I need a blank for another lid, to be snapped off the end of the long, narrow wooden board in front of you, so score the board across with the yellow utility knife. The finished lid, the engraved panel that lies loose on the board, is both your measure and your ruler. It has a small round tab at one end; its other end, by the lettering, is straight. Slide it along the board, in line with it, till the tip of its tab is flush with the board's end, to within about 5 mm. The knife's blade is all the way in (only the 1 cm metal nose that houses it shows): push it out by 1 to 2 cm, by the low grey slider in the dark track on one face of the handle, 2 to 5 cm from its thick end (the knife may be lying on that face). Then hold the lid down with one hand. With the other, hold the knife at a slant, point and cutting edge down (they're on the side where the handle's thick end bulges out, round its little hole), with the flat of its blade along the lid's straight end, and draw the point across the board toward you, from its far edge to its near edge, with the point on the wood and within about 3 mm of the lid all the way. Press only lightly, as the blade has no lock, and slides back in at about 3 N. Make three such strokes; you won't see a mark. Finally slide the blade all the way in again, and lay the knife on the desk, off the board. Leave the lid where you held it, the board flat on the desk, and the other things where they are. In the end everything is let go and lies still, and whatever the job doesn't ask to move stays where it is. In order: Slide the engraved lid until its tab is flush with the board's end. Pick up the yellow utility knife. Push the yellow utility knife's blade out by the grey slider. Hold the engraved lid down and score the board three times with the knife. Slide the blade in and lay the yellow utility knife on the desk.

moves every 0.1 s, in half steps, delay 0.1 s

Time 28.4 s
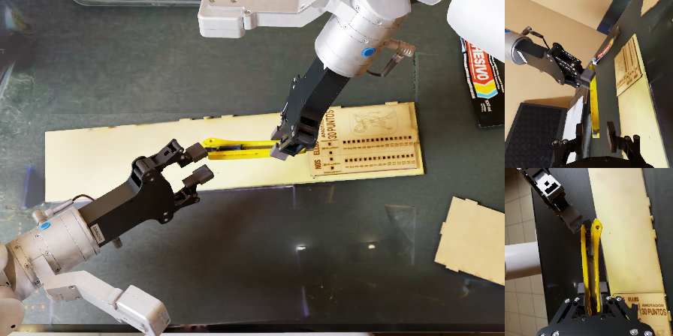C575 R508690308462585464506542591017e589613280 L487691303583514555513590457030e383638223

L511500509
R496500498 L511500507
L508498505
Re493484505 L504498504
Re496484504
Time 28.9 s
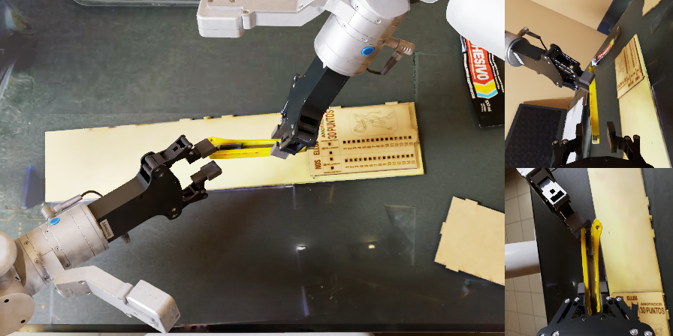C575 R507690308462585463506542590017e589612280 L489691304583514555513590458030e384640224

R502500504
hold
hold
hold
hold
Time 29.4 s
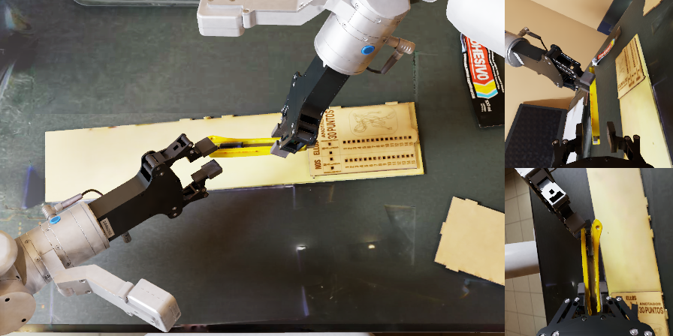C575 R507690308462585463506542591017e588610281 L489691305582513555514590458030e384640224

hold
hold
L514504505500500502495
L529508513500498502495
L537506514502498502495
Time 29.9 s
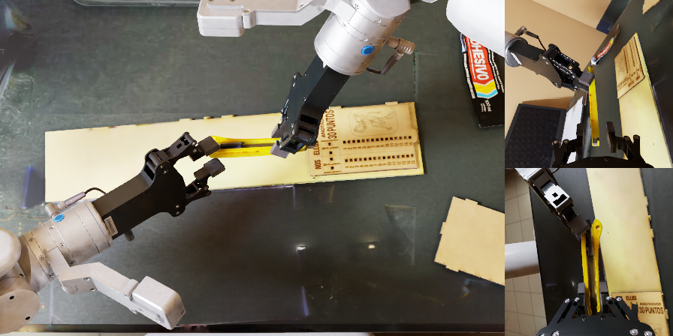C575 R507690308462585463506542591017e588610281 L491692306582514556513590458026e385642225

L533506511502500502495
L523502508500500500495
L510500505500500500495
L502500500500500500495
L500502500500500500495
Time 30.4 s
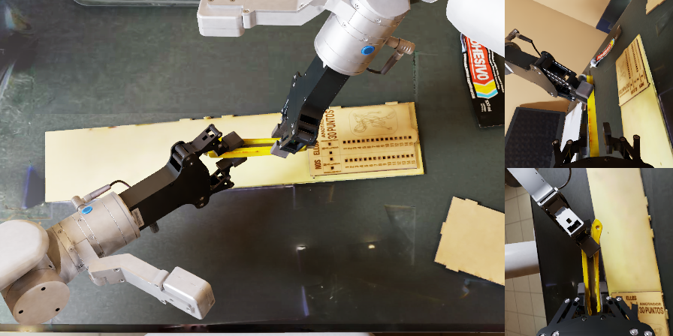C575 R507690308462585463506542591017e588610281 L496693308582515556512590458018e388646227

L500502500500500500495
L500500498500500500495
L500500498500500500495
L500500498500500500495
L500502498500500502495
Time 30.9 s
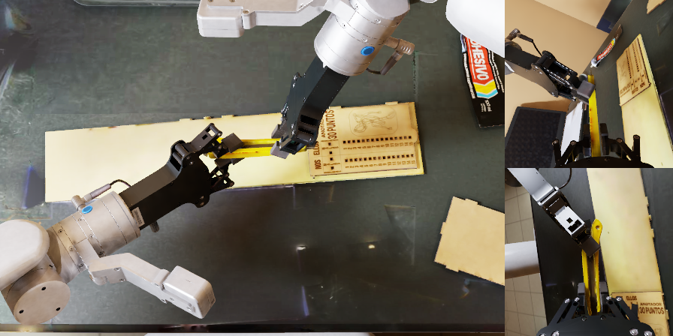C575 R507690308462585463506542591017e588610281 L496692308581514556513590458011e388646227

L500502498500500502495
L500502498500500500495
L500502498500500500495
L506502499500500500508
L514500499
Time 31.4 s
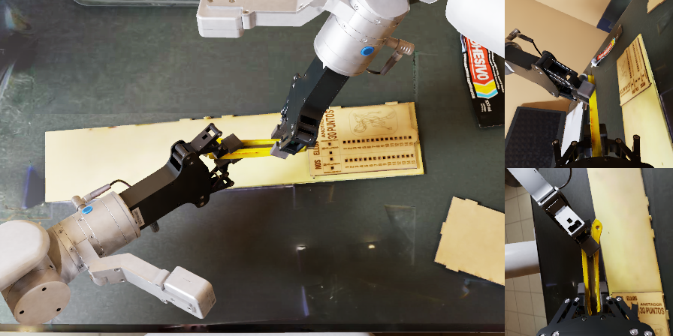C575 R507690308462585463506542591017e588610281 L496692308581515557513590459010e388646227

L518500498
L520498496
R496498498 L521496494
R494496495 L523494492
R494496495 L523494492
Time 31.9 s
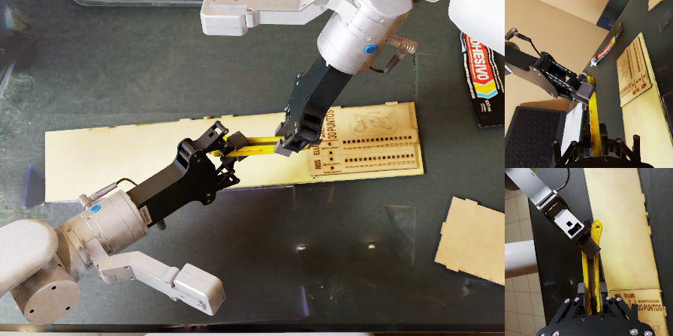C575 R508690309462585464507541591017e589610281 L498693309580515558512590459011e389647228

R492496495 L525494492
R492496495 L521494492
R492496495 L515494491
R492496495 L511496491
R492496495 L511496491
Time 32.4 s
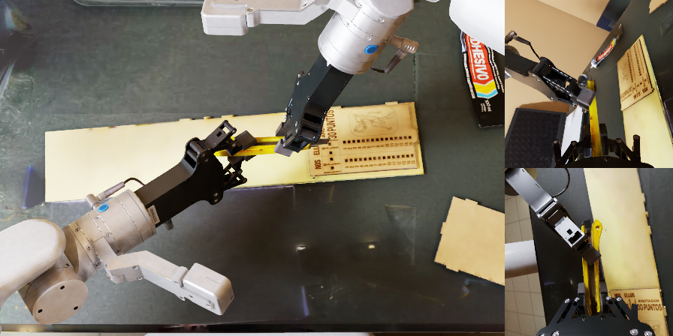C575 R508690309462585464507541591017e589610281 L500693309580515558512590459011e390648228

R492496495 L511496493
R492496495 L511496493
R492496495 L511496493
R492496495 L511496493
R492496495 L515496491
R492496495 L517496492
R492496495 L517496492
R492496495 L515496493
R492496495 L513496493
R492496495 L511496493
R492496495 L511496493
R492496495 L511496493
R492496495 L511496493
R492496495 L511496493
R496498498 L504498496500502500490
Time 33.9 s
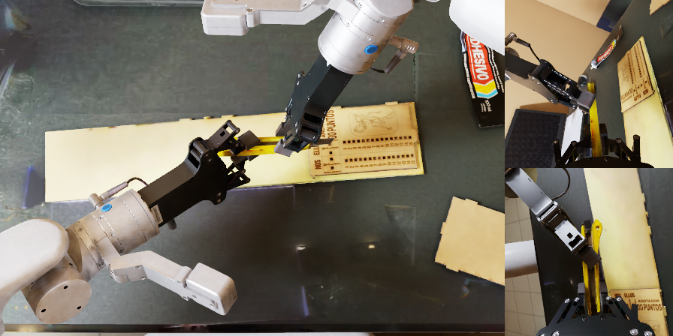C575 R508690309462585464507541591017e589610281 L501692309580515557512590459011e390648228

R500500500500500500490 L498500500500500500490
hold
hold
R500500498500500500533
R500500498500500500533
R500500498500500500527
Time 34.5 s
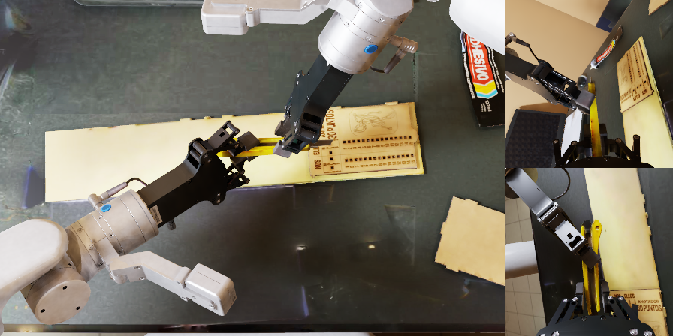C575 R508690309462585464507541591041e589610280 L501693309581516557512590458010e390648228

R500500498500500500508 L500494504
L500496504
L500496502
L500496502
R515478513502500502500 L500496502
R530456525504500504500 L500496502
R530462527
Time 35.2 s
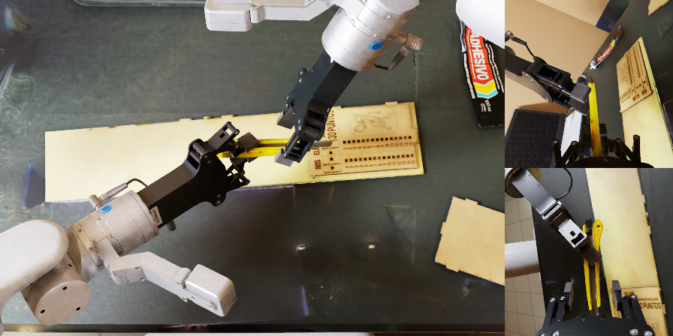C575 R510686310461585465506541591049e591608279 L501693309581515557512590459010e390648228

R544490520509500507500e530476483 L502500500492492499490
R561512516513498511500e549486471 L502500500482486498490
R571516517513500511500 L505500494480486496490
R565524514515500513500 L504500496478484496490
R565536512517498516500 L505504494472482495490
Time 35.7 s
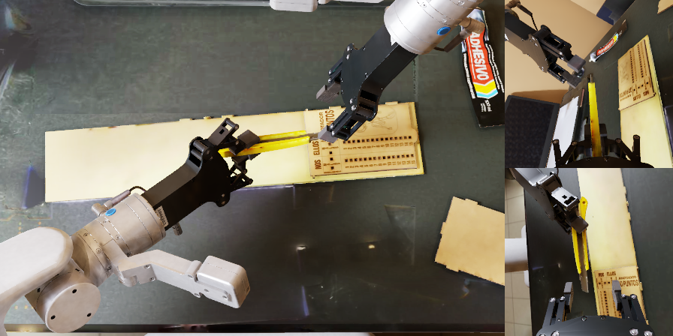C575 R523686316452584474501530595049e601606273 L500693310574523564519583448010e391649227

R550530505511500511500 L507500493480488496490
R538544502513500515500 L507498495480486496490
R530560505520496522500 L506502497472480495490
R528576501520498522500 L511498493471480493490
R516578498520500522500 L509498493470480495490
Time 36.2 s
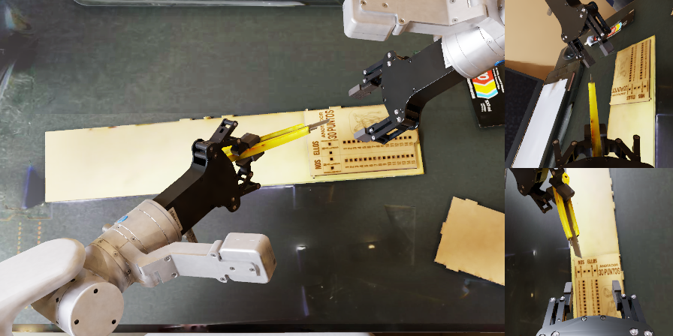C575 R532698319439578487494512599049e609612265 L501693309564535568532569435010e392652225

R509554493511500513500 L507498495482488496490
R509550493509500511500 L509496495482488496490e519524490
R506552501514498517500 L504502496472480495490e529532489
R511554495507498511500 L511496495471478493490
R507546493 L511498495471478493490
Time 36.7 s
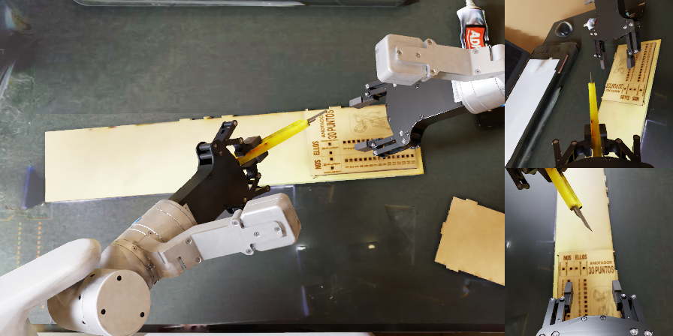C575 R534710319429570495493499600049e611620262 L502694308553549569545552428010e399658224

R498532496 L511498495471478493490
R499530494 L510498497471478493490
R501520494 L510498497471478493490
R501512494 L510498497471476493490
R503512492 L510498497469476493490
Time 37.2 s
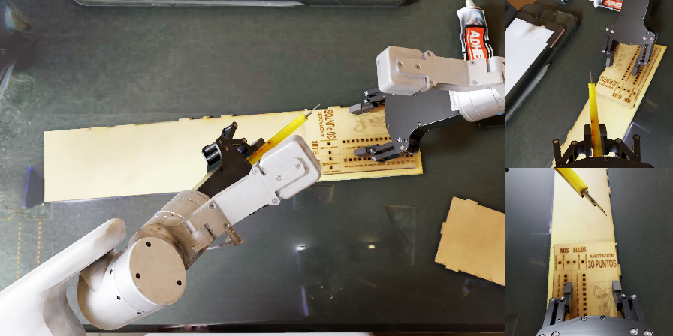C575 R533714320428570496493499600049e610622263 L503695307542566563563529428010e410666225

R503510492 L512500497469478493490
R503510492 L512502499473474491490
R503512492 L504506500472470495490e511488571
R503512492 L506508497468468495490e535502550
R503510492 L508506497469466493490e559516530
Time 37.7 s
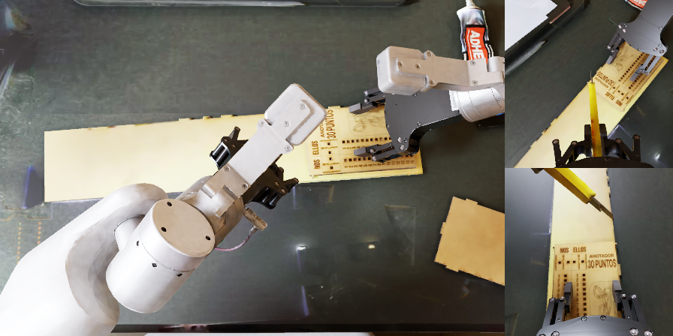C575 R533714320428570496493499600049e609622263 L505695306534577554578509438010e419669233

R503510492 L512506497469466493490e577524509
R503512492 L514504501473468491490
R503512492 L516506500475470490490
R503510492 L510506501474472496490e396338701
R503510492 L483510512476468504490e427344670
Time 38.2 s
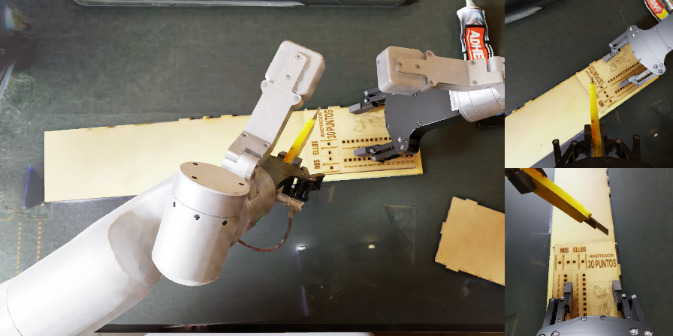C575 R533714320428570496493499600049e609622263 L512696303531586540591485460010e423664247

R503512492 L478510522478464504490e474388606
R503512492 L494504516480470498490
R503510492 L508504503478474494490
R503510492 L506504501486486497490e505466529
R503512492 L506504505486484497490e508472525
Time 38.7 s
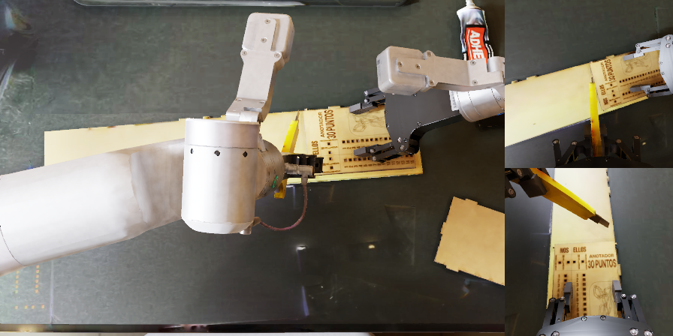C575 R533714320428570496493499600049e609622263 L510698305524593529597478488010e418645268

R503512492 L506506503480476496490
R503510492 L506504503486484497490
R503510492 L506500503496496498490
R503510492 Le497488506
R503512492 Le497488506
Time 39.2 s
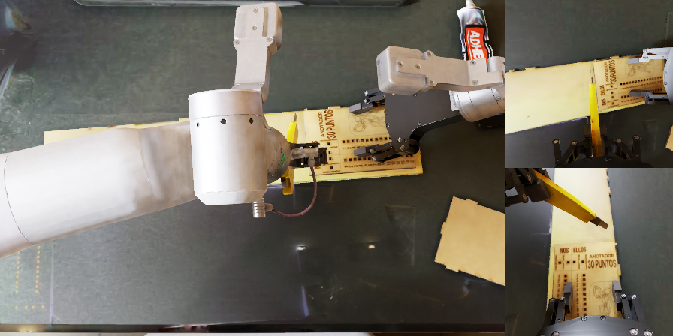C575 R533714320428570496493499600049e609622263 L511699305524594523597475500010e419642270

R503512492
R503510492
R503510492
R503512492
R503512492
R503510492 L503506508496500500490
R503510492 L506512517494502499490
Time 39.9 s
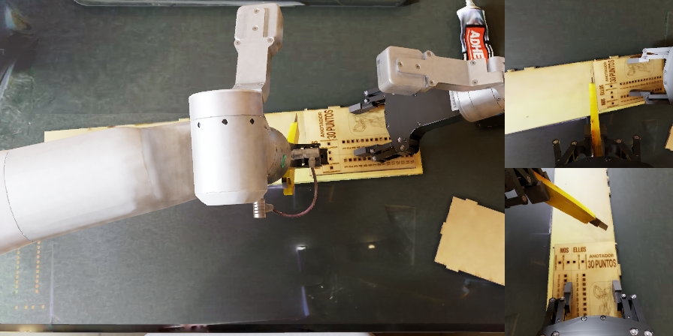C575 R533714320428570496493499600049e609622263 L511699306524595522597476501010e419641271

R503512492 L508508517496502500490
R503512492 L506504517e507484513
R503510492 L505502515e505482513
R503510492 L501504512
R503510492 L502506502
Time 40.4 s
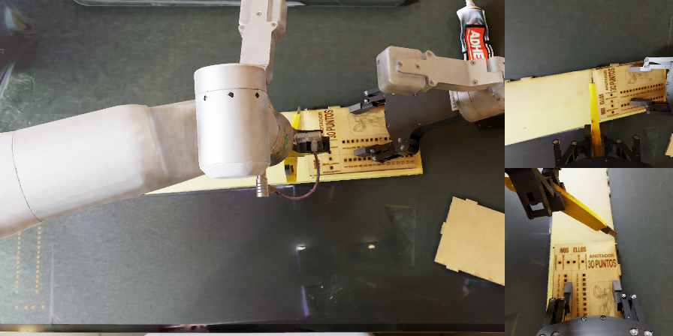C575 R533714320428570496493499600049e609622263 L512701310524595520597476501010e421639273

R503512492 L502508496
R503512492 L502508496
R503510492 L503508492
R503510492 L505508492
R503512492 L505506492
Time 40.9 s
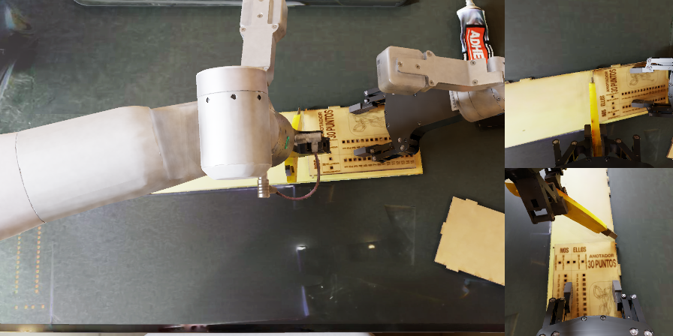C575 R533714320428570496493499600049e609622263 L512703309524595520597476500010e421639273

R503512492 L503504494
R503510492 L502502496
R503510492 L500502496e500492504
R503512492 L500502496
R503512492 L500502496
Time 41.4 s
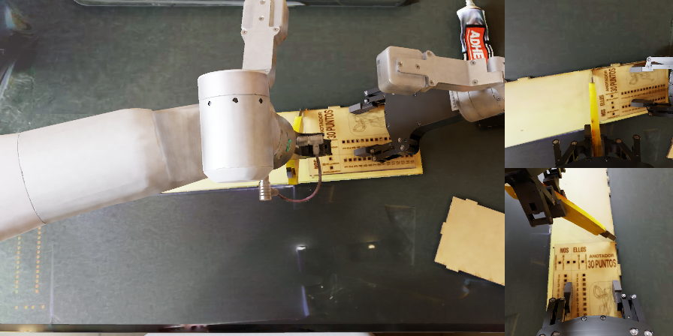C575 R533714320428570496493499600049e609622263 L512703309524595520597475500010e421639273

R503510492 L500502496
R503510492 L500502496
R503510492
R503512492
R503512492
R503510492
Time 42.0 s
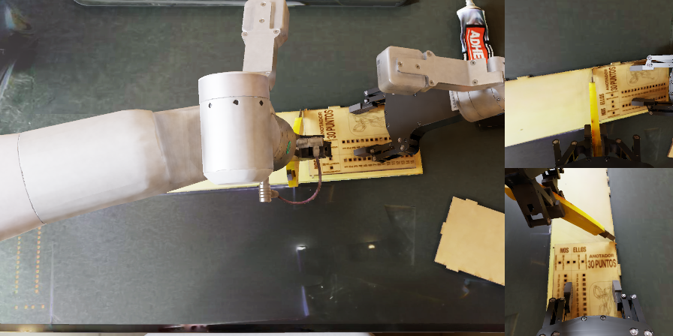C575 R533714320428570496493499600049e609622263 L513703308524595520597476500010e421639273

R503510492
R503510492
R503512492 L501500494
R503512492 L501502486
R503510492 L502502480
R503510492 L502502476
R503510492 L503502472
R503512492 L503502470
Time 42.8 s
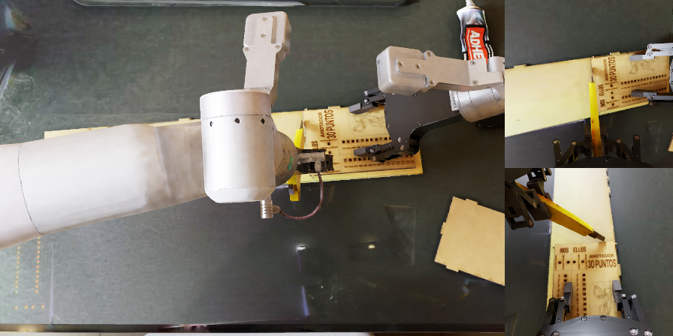C575 R533714320428570496493499600049e609622263 L513704303524595520597475500010e420639273

R503512492 L503502470
R503510492 L503502470
R503510492 L503502470e498494504
R503510492 L503500470e497490506
R503512492 L501498472
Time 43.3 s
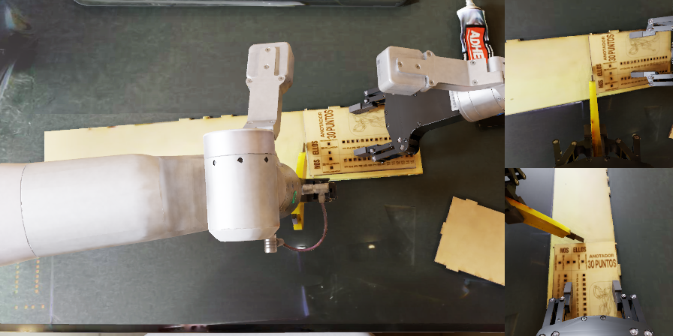C575 R533714320428570496493499600049e609622263 L514704295524595519597475500010e420640272

R503512492 L503498472
R503510492 L502500484
R503510492 L501500486
R503512492 L504500484e503490508
R503512492 L504500482e503486508
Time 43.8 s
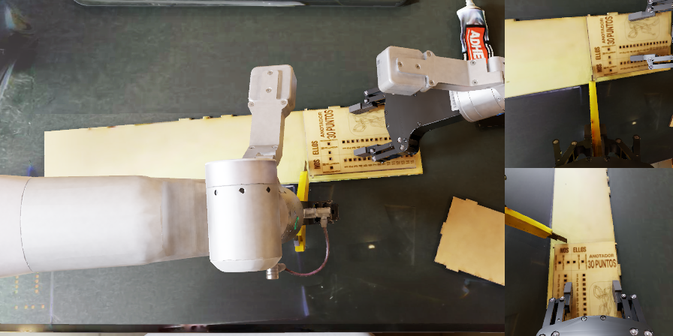C575 R533714320428570496493499600049e609622263 L514705289524595519597475501010e420640272

R503510492 L501498492
R503510492 L503498494
R503512492 L503498494
R503510492 L503498492
R503510492 L503498490e503490508
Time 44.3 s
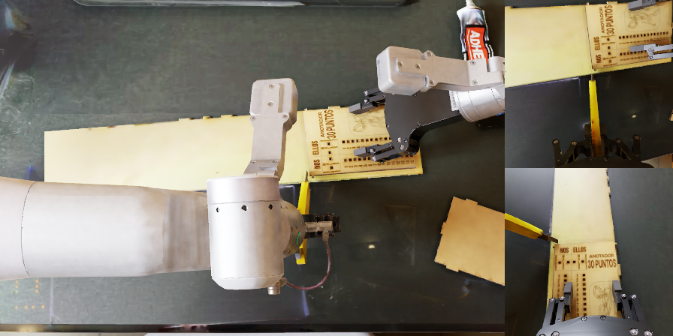C575 R533714320428570496493499600049e609622263 L514705287524595519597476500010e420638273

R503512492 L503498490e503488508
R503512492 L500498496
R503510492
R503510492 L502496502
R503512492 L502496502
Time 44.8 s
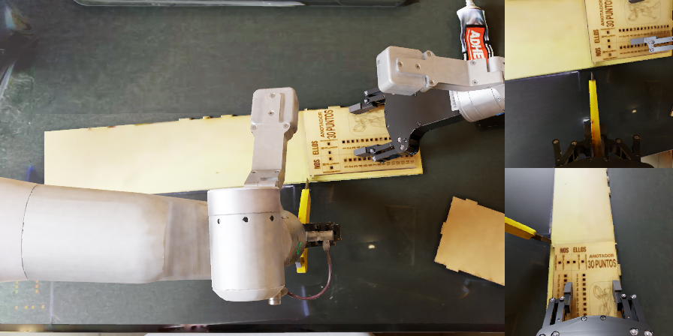C575 R533714320428570496493499600049e609622263 L515705285524595520597476500010e420637274

R503512492 L502498504
R503510492 L502498504
R503510492
R503510492
R503512492
R503512492 L501496494
R503510492 L499494488
R503510492 L496484502498500500490
R503510492 L492476519496500500490
R503512492 L491478551496500500490
R503512492 L490488563494502499490
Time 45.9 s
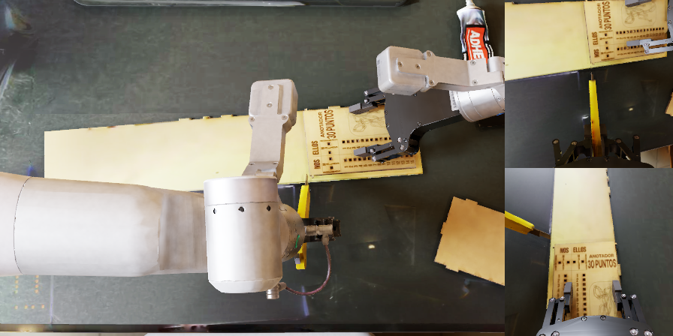C575 R533714320428570496493499600049e609622263 L514701288524596517597476500010e419635274

R503510492 L492492564
R503510492 L493494554498498502490
R503512492 L495496530
R503512492 L498502522
R503510492 L498506522
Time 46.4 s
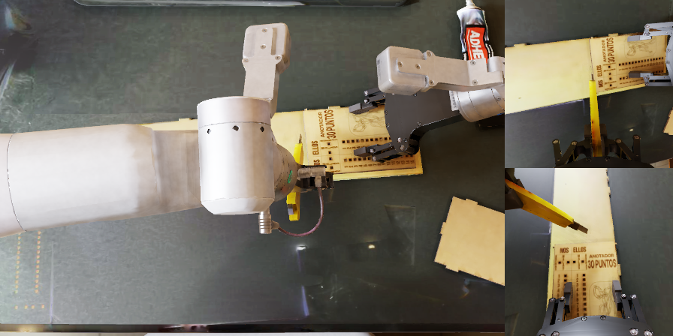C575 R533714320428570496493499600049e609622263 L512700299523596515597476501010e419633276

R503510492 L500506522e503514494
R503512492 L500504518e503516494
R503512492 L501506510
R503510492 L499504510
R503510492 L501504510
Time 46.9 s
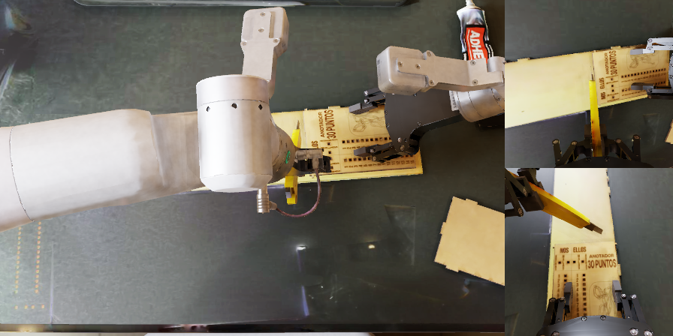C575 R533714320428570496493499600049e609622263 L512701304523596515597476501010e420634275

R503512492 L499504510
R503512492 L499504510
R503510492 L499502508
R503510492 L502500504e500510496
R503512492 Le501510494
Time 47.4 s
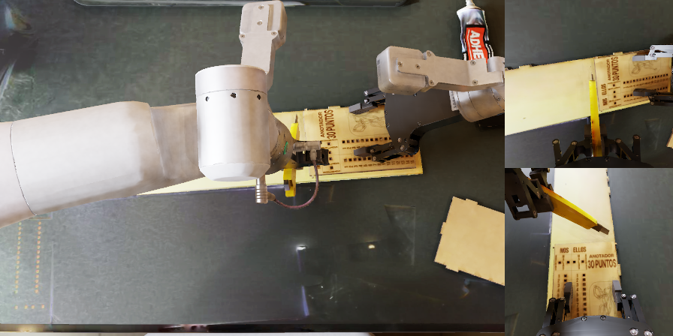C575 R533714320428570496493499600049e609622263 L512701306523596515597476501010e420634275

R503512492 L502502496
R503510492
R503510492
R503512492
R503512492
R503510492
R503510492
R503510492
R503512492 L503502512
R503512492 L505504527
R503510492 L504506516
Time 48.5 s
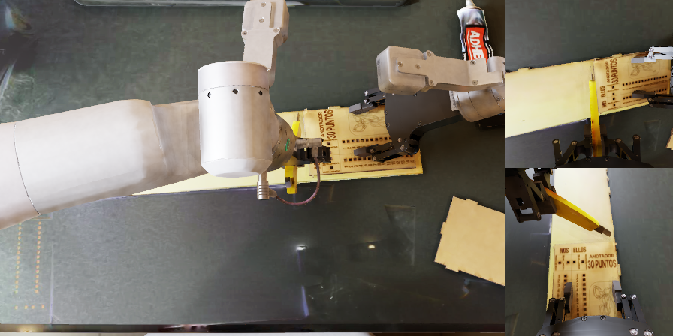C575 R533714320428570496493499600049e609622263 L512703308523596514597476501010e421636275

R503510492 L502508502
R503512492 L501510492
R503512492 L501512488
R503510492 L501510486e499518490
R503510492 L502508484e497518490
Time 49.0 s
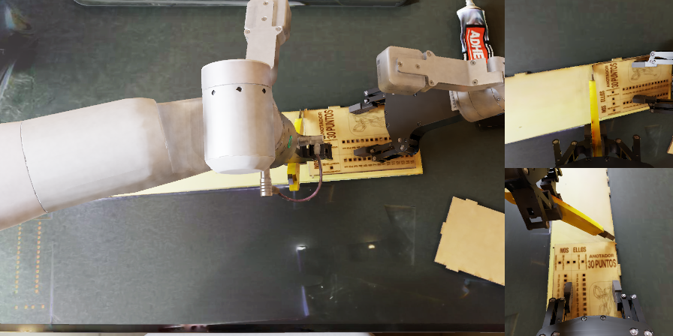C575 R533714320428570496493499600049e609622263 L513704307523596516597476501010e422637275

R503512492 L500506476
R503512492 L500504474
R503510492 L501504472
R503510492 L501504468
R503512492 L501504468
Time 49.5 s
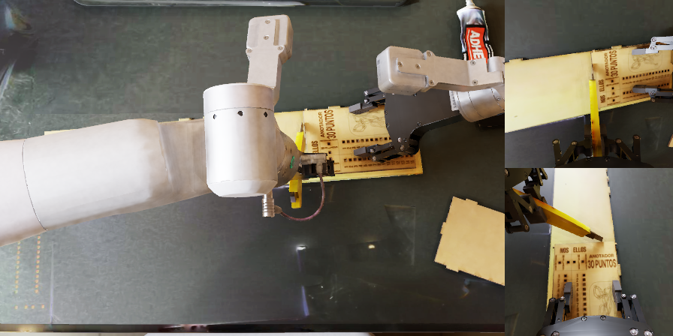C575 R533714320428570496493499600049e609622263 L513705301524596515597476501010e421639273

R503512492 L499504468
R503510492 L499504468
R503510492 L501504468
R503510492 L501504468
R503512492 L501504468
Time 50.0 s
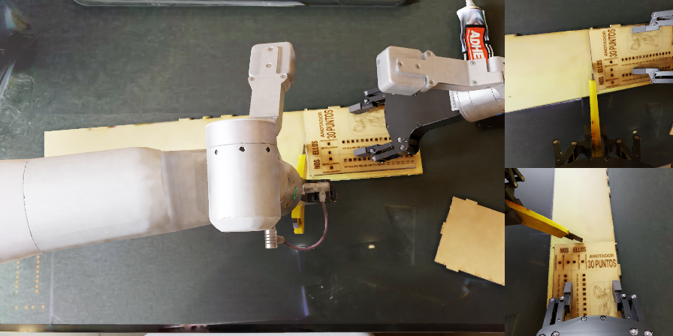C575 R533714320428570496493499600049e609622263 L514705294524596515597476501010e420641272

R503512492 L501504468
R503510492 L501504468
R503510492 L501504468e496492504
R503510492 L501504468e495490506
R503512492 L499502470
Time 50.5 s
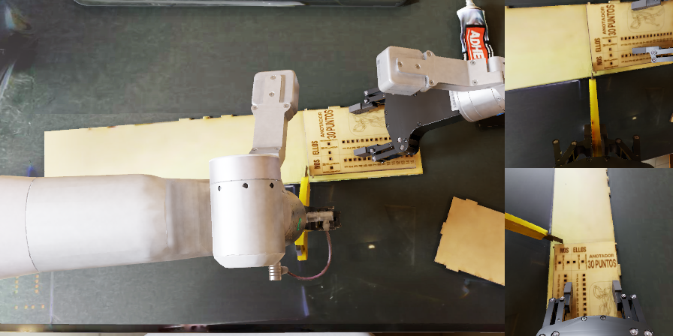C575 R533714320428570496493499600049e609622263 L515706287524596515597476501010e420641271

R503512492 L499502470
R503510492 L499498472
R503510492 L498496476
R503512492 L497484486e495480510
R503512492 L497476492e495474514
